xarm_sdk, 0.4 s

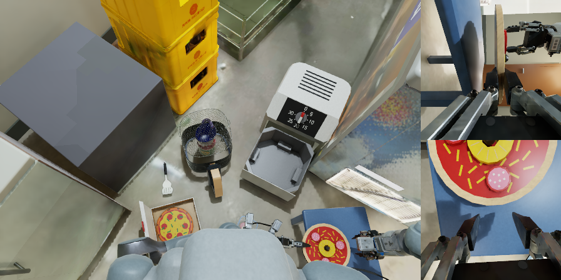R 118 -493 310, -1 20 -98, 100 8 0, 50. L 117 -322 294, -11 -99 0, 0 0 100, 8. Camera 74 31 1449, 37 2 -93, 2 -100 -1
right.set_servo_cartesian([118.2, -493.2, 309.6, 179.9, -11.9, 94.4])
right.set_gripper_position(416)
left.set_servo_cartesian([116.7, -321.6, 294.1, 90.3, 0.0, -6.1])
left.set_gripper_position(67)

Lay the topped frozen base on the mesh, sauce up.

right.set_gripper_position(419)
left.set_servo_cartesian([144.8, -288.6, 296.0, 90.7, 0.4, 0.0])
left.set_gripper_position(22)
